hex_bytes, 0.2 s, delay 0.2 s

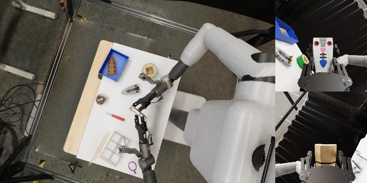R -12 709 -44, -71 -40 -58, -54 84 9, 70. L 4 727 -96, -15 -20 97, 53 -84 -9, 50. Camera 927, -1 100 6, 100 1 0

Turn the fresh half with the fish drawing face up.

8027FC7A78077FB800072800800800800800800E2E
